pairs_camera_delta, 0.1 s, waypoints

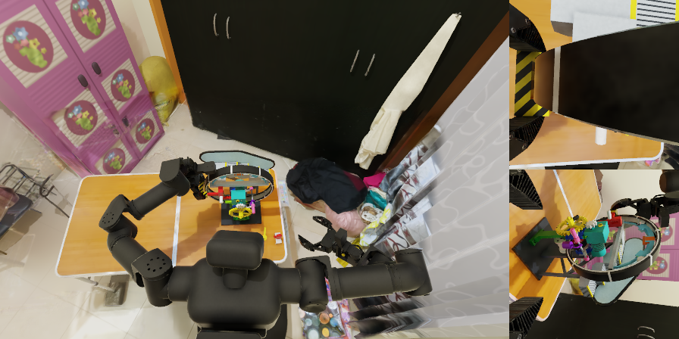R 219 251 1251, -74 -40 54, 65 -64 40, 105. L -247 100 1345, 23 50 84, 7 85 -52, 74. Camera 1521, 2 -52 -85

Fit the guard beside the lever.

R: position x=+0 y=+0 z=+0 rotation rx=-0.1 ry=+0.0 rz=+0.1 grip=-1 | L: position x=+10 y=-2 z=-1 rotation rx=+0.7 ry=+1.1 rz=+0.8 grip=-42
